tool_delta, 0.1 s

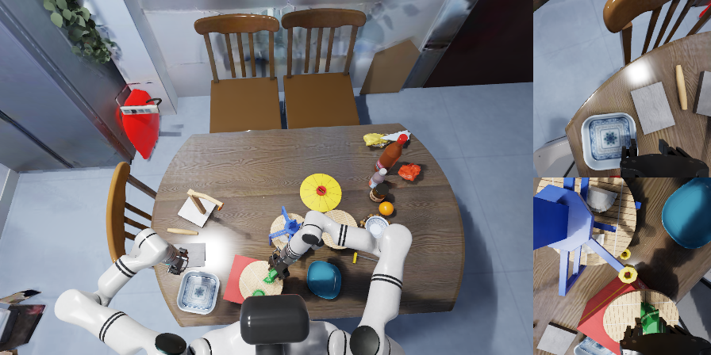R 7 1143 156, -33 91 -23, 56 -1 -83, 30. L -316 1132 183, 0 100 0, 28 0 96, 42. Camera 1302, -2 91 41, 100 2 0

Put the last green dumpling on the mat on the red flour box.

R475484519505500509488 L500500500500500500501
